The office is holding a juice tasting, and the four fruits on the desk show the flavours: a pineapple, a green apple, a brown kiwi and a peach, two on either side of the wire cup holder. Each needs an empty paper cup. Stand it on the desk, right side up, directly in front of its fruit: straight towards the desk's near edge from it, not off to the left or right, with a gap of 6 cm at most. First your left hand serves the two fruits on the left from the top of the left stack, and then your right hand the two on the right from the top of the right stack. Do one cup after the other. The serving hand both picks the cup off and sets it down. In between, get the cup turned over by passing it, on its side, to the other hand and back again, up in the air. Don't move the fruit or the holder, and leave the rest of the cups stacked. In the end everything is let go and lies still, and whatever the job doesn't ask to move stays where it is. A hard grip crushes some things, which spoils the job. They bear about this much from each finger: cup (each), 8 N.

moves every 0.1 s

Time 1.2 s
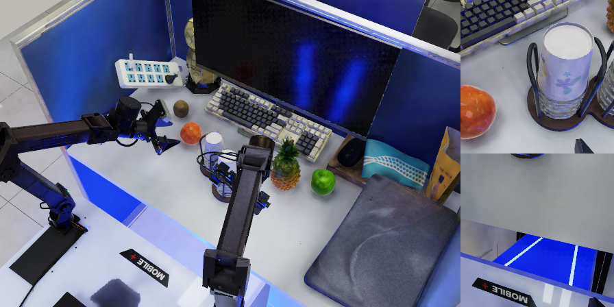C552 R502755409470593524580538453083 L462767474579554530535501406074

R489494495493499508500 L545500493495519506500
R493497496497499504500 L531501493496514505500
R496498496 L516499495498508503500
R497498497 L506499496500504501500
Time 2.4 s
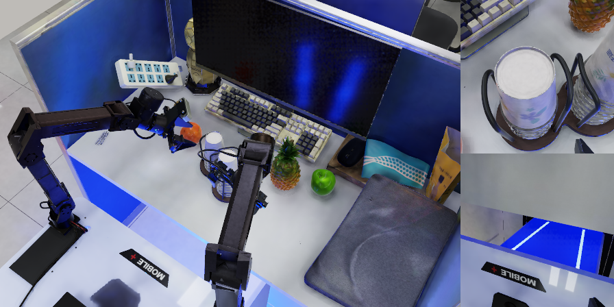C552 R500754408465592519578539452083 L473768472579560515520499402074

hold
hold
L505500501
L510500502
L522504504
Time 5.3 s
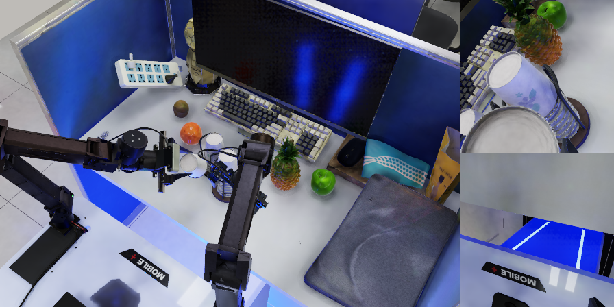C552 R500754408465592519578540452083 L474759436591536522499554416058

L497504455547511486500
R495500506 L507504470547511485500
R491499510 L514502480547511485500
R484498521 L517500486544511486500
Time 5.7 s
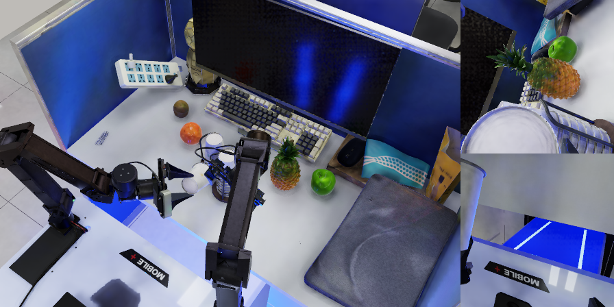C552 R498753410465592519579540453083 L476763424597513520498589454058

R479496529 L517499486540512487500
R478497530 L512498490529509490500
R481498527 L507498494520506492500
R489499519 L503497498510502495500
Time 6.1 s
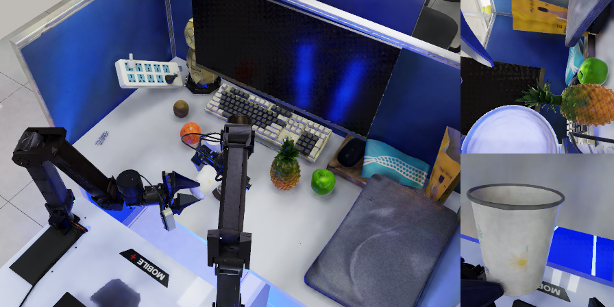C552 R489751420464592519579540454083 L482764419600495507505600492058

R494500512 L501499500504501498500
R499501506
R501501503
R501502502
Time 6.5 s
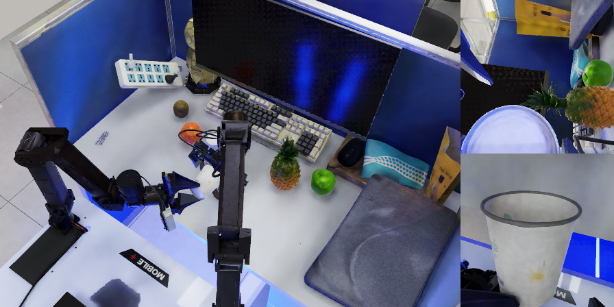C552 R488751422465592519579540453083 L482764419600494506506600494058

R501502502
R502502502
R502502502
R501501502
hold
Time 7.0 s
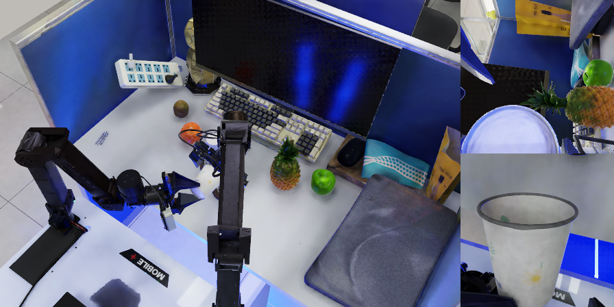C552 R488751422466592519579539452083 L482764419600494506507600494058

hold
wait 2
R500503501
R499507502
R497515504
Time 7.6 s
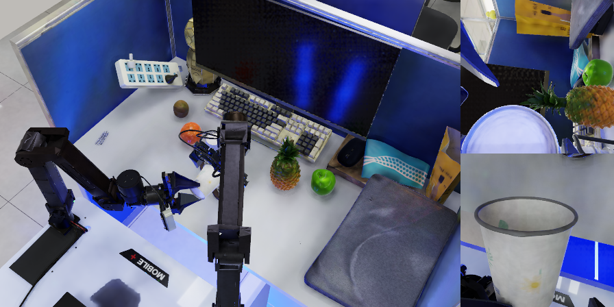C552 R488753423466592519579539452083 L482764419600494506506600494058

R495521505
R493523506
R491523507
R492518506
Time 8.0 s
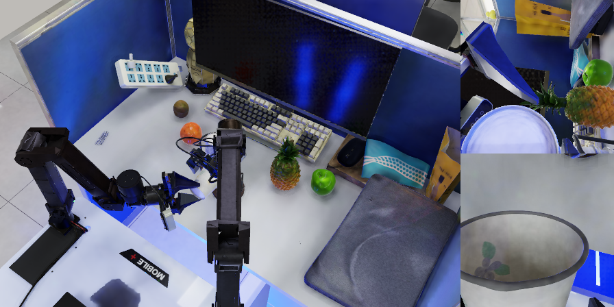C552 R485763425466592518579538452083 L482764419600494506506600494058

R495513505
R498505503501501500481
R499501501501501500481
R500500499500500500490
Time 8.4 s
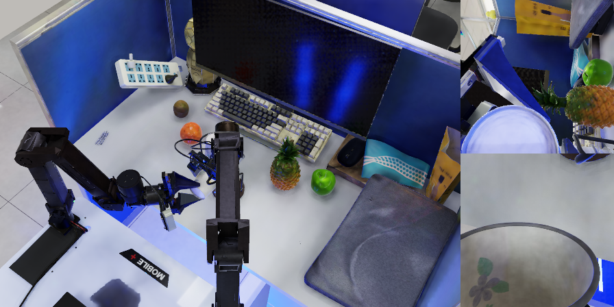C552 R484765426466592519578539451066 L482764419600494506506600494058

hold
L499499500500500500516
L499499500500500500516
L492500499500500500510
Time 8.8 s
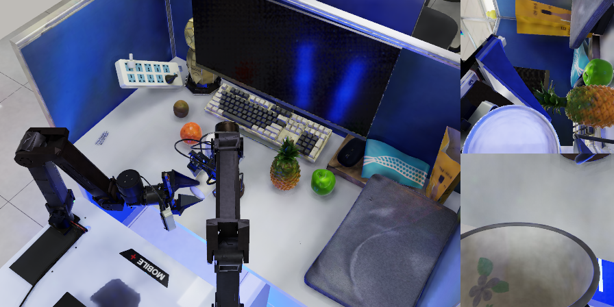C552 R484765426466592519578539451066 L482764419600494506507600494072

L485502499
R499499499504491498500 L473502498500499500515
R499500499507482496500 L464501498500499499515
R500500500513466492500 L466500498500500499509
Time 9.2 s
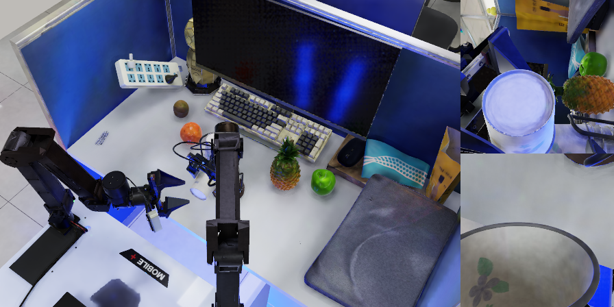C552 R484765426466592519586538465066 L470765419600494507506600494087

R500500501518453490500 L471501499
R500500501522443487500 L483501498
R499500501524438486500 L492503499
R499499501524436485500 L498502500
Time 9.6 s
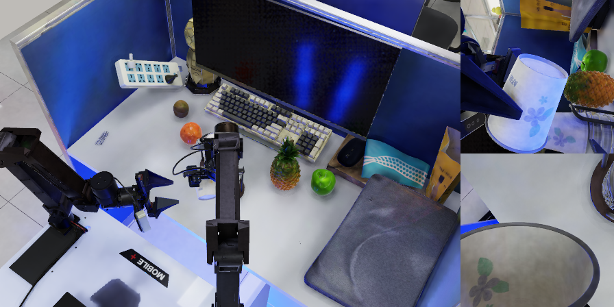C552 R484766426466592519590526536066 L464764419600493507508600494087

R500499502525435485500 L500502500
R500499501525435485500
R500499501525435485500
R500499501525435485500
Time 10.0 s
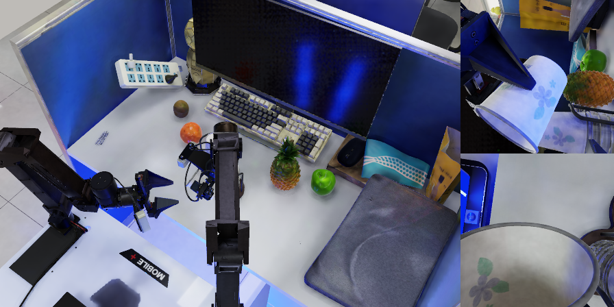C552 R484765426466592519536494593066 L464765419600493507507600494087

R500500501525435485500
R500500501525435485500
R500500501525435485500
R500500501523441486500
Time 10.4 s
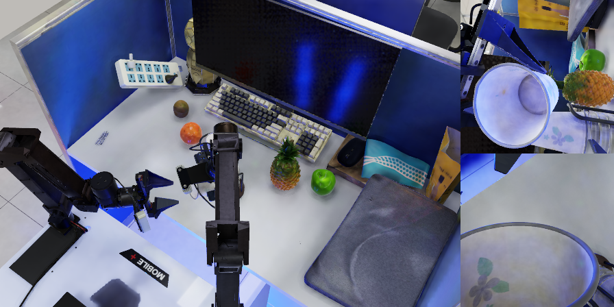C552 R484765426465592519466469589066 L464765419600494507507600494087

R500500501520447488500
R500500501514462491500
R500500500510474494500
R500500500505486497500
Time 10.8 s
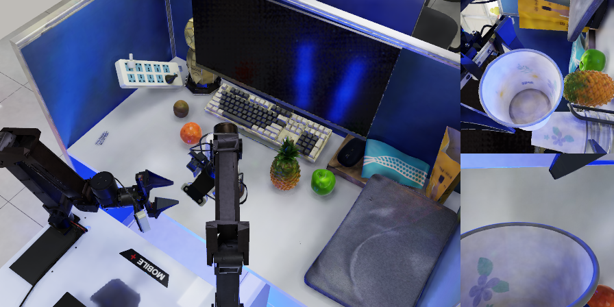C552 R484765426465592519425460553066 L464765419600494507507600494087

R500500500502494499500
hold
hold
hold
L503499498
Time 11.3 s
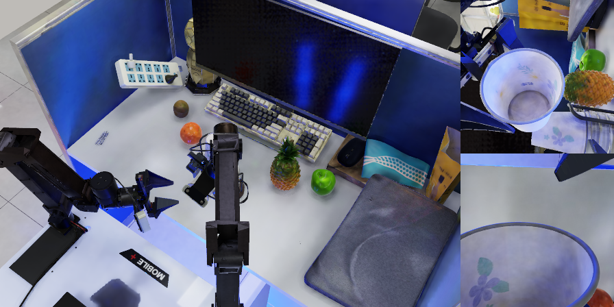C552 R484765426465592519422460548066 L465765419600494507507600494087

L507499496
L517498495
L525496495
L530494497
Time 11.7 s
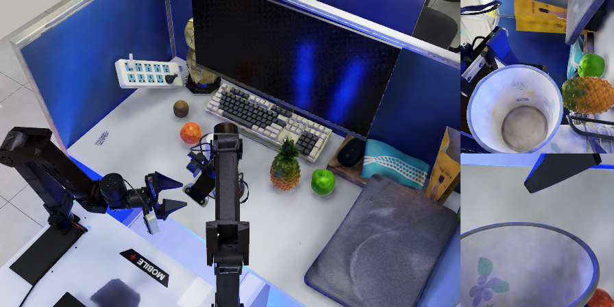C552 R484765426465592519422460548066 L471765417600495507505600494087

L532494500
L525495501
L518496501
L509498499500501499486
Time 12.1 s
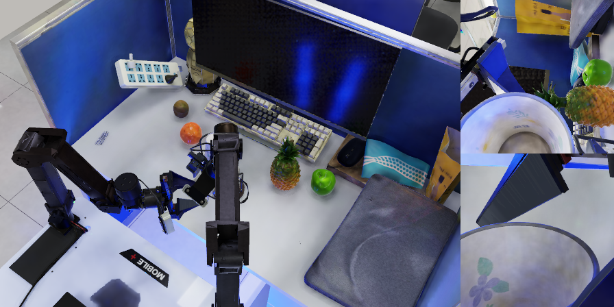C552 R484765426465592519422460548066 L481764417600494507506600494085

L504500499500501500486
L500499499500501499491
hold
R500500500500500500517
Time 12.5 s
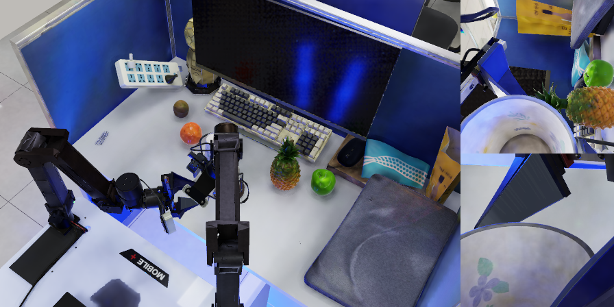C552 R484765426465592519422460548069 L482763417600494507507600494076

R500499500500500500517
R502492498500500500510
R505485496
R508475493
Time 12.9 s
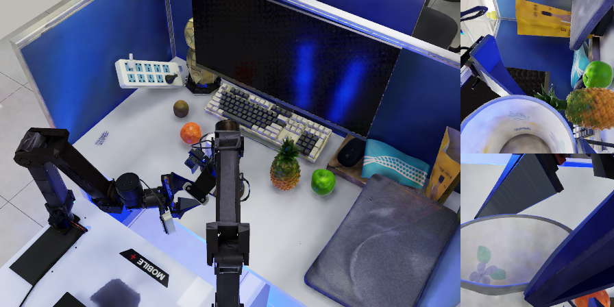C552 R485761425465591520422460548082 L482764417600494507507600495076

R511468490
R511475488 L496500503497498500500
R511485486 L491500507494497500500
R514496483497503500500 L479499517485491499500
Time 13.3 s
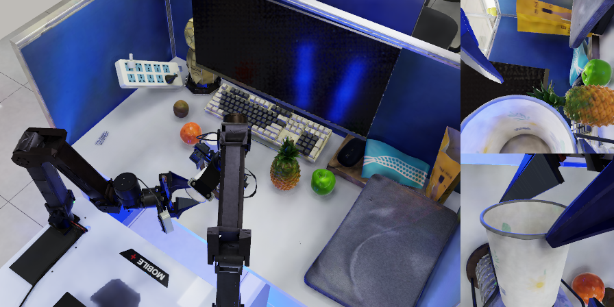C552 R489752422465592519423460549082 L479763418599494509507599490076

R518500479497506501500 L470500523477487499500
R521503475493519504500 L461501532470483500500
R523504474489530507500 L456502535466482500500
R519504478483545511500 L458508543464480500500
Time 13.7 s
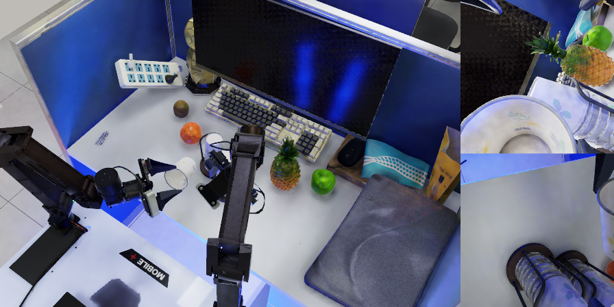C552 R497753413465592520441462571082 L464761430595497531516589458076

R515503483479555513500 L463516550464480501500
R507502490476561515500 L471523565464480502500
R503501494475564515500 L479528574464481501500
R500501497475565516500 L486530579463483500500
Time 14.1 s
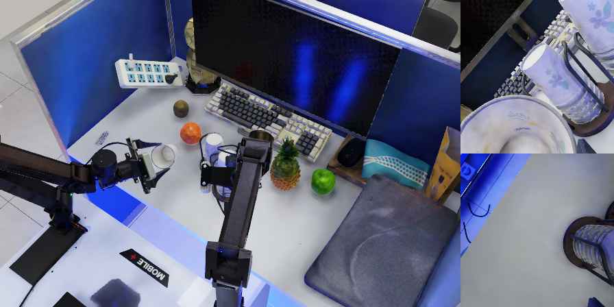C552 R500753410465592520501479598082 L454767453584514552530568434076

R500501498475565516500 L491528581463484498500
R500501499475565516500 L492528582464484497500
R500501499475565515500 L492528582464483497500
R500501499475565515500 L492527580465484497500
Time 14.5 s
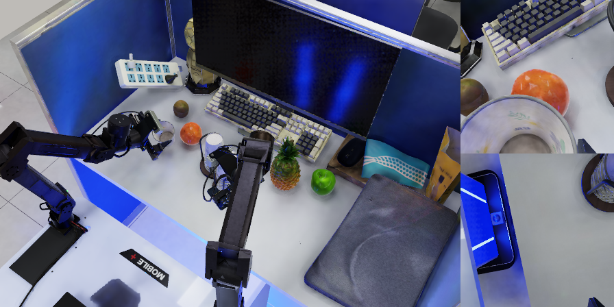C552 R500754410465592520578517560082 L449779490569540560553529420076

R501501499475565515500 L492527577466484497500
R501501500476564515500 L494526560472487498500
R501501500476563515500 L495524544478490499500
R500501500480551512500 L498520522487495499500
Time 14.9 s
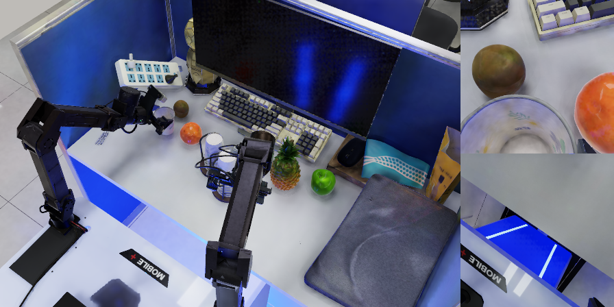C552 R500753410465592520592537491082 L446788512560556557566504425076

R500501500484541509500 L499517508493498499500
R500501500490525506500 L500513501497500500500
R501501500495513503500 L502509500
R501501500498505501500 L501506500
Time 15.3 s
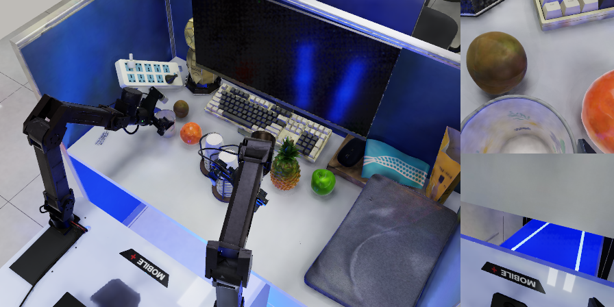C552 R500753410465592519579540454082 L446793514560559554567500426076

L500505499
L499505498499500500512
L499505498498500501512
L499504498498500501508
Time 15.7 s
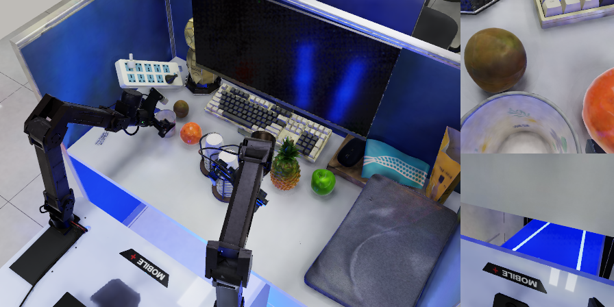C552 R500754410465592519578540453082 L446794514560559554567499426087

hold
hold
hold
hold
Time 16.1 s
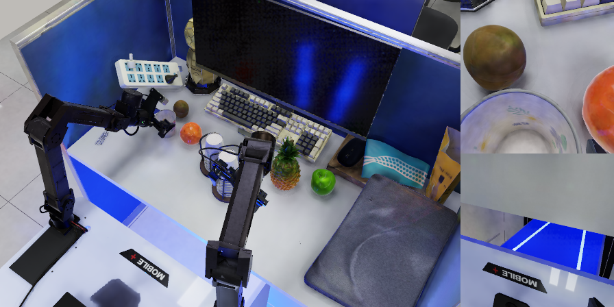C552 R500754409465592519578540452082 L446794514560560554567499426087

L499494498
L497488497
L493474494
L490465492
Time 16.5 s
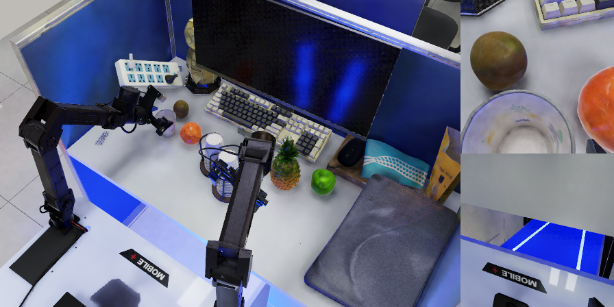C552 R500754409465592519578540452082 L445790513560560553567499426087

L496467487500502500500
L503475483500504500500
L516480471499510501500
L529479462500515501500
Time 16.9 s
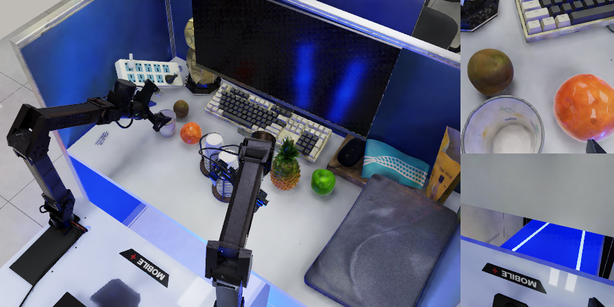C552 R500754410465592519578540452082 L447778505564559549562498422087

L540475452500520500483
L543474447500521501483
L545476444500522501490
L544481445501522501500
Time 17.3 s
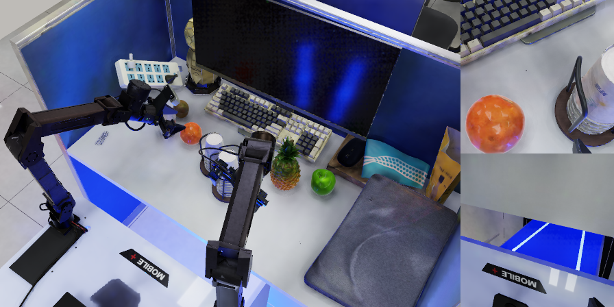C552 R500754410465592519578540452082 L464768486575559530539498408071

L537490453501519501500
L531497460500517501500
L519501475500511501500
L511500485500506500500
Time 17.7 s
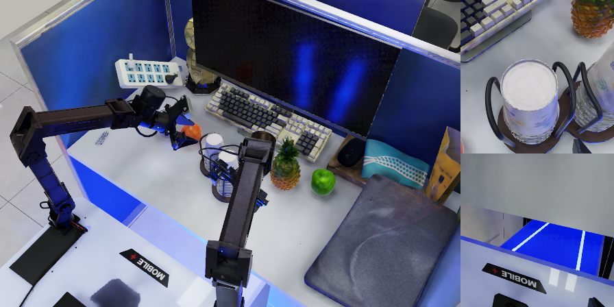C552 R500754410465592519578540452082 L475766473579559515521498402071

L505500494
L502500498
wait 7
L504502501
L507505502
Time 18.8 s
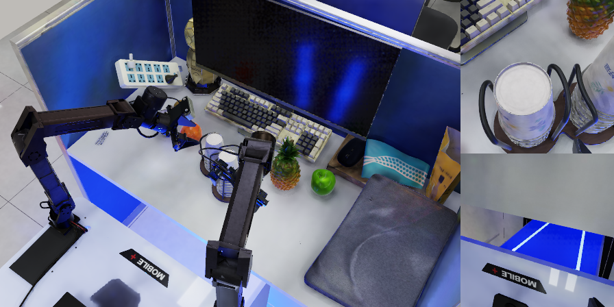C552 R500754410465592519578540452082 L476767472579559515520498402071

L516511504
L523515505
L528519506
L529520507
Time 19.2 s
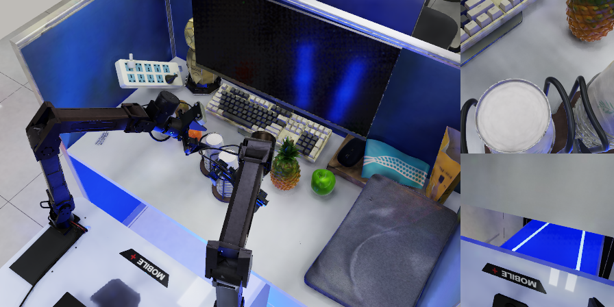C552 R500754410465592519578540452082 L484773473579560513518498402071

L523514507
L517509506
L509503505501499500482
L504501503501499500482
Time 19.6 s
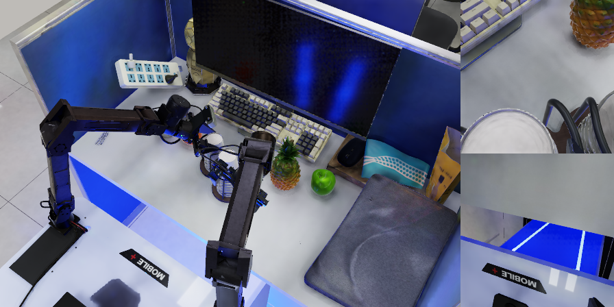C552 R500754410465592519578540452082 L491777475579560514519499402059

L500500502500499500490
hold
L500494500
L500488500
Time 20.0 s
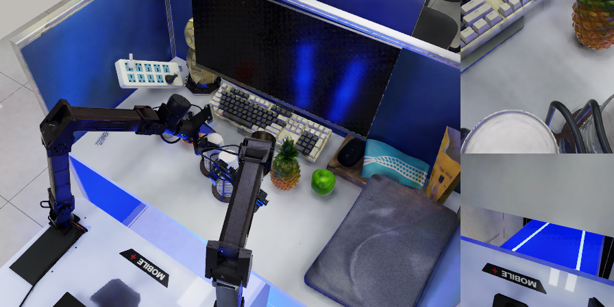C552 R500754410465592519578540452082 L491777475579560515519499402055

L500472500
L499457500
L498448500
L497451499
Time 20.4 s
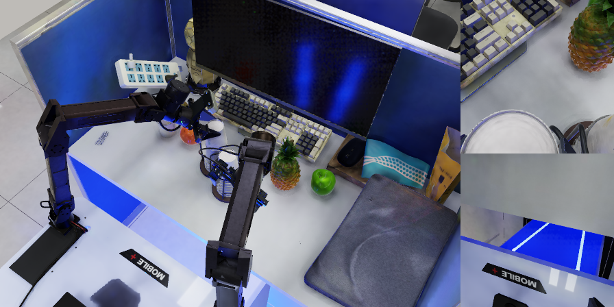C552 R500754410465592519578540452082 L492761476580558515519499402055

L492468492
L488481486
L479495472505501500500
L471501462511502498500
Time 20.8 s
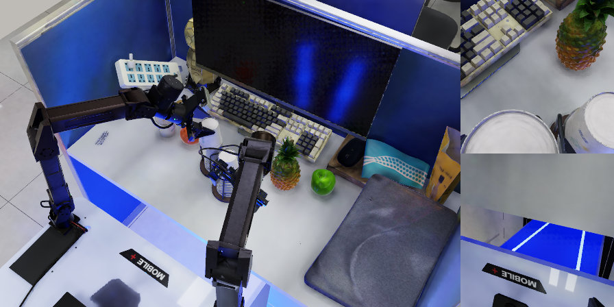C552 R500754410465592519578540452082 L487755468580558515517502402055

L469503449524506494500
L470502443534509491500
L476503438542512489500
L480503438545512487500
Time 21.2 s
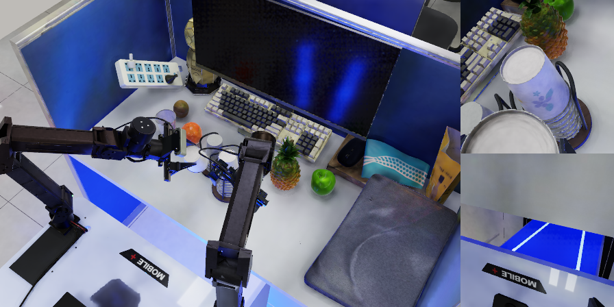C552 R500754410465592519578540452082 L476758442588543522503541409055

L488504446547512486500
L495502455547512486500
R495499505 L506500469547511485500
R491498509 L513501479547511485500
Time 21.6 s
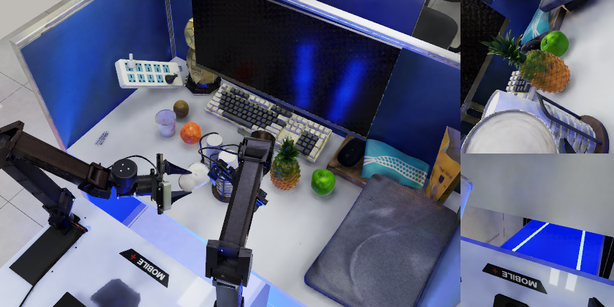C552 R499754410465592519578539452082 L476763425597516520497585447055

R483496519 L516501486544511486500
R478494525 L516498488540512487500
R476494526 L511496490529509490500
R478494524 L507497494520506492500
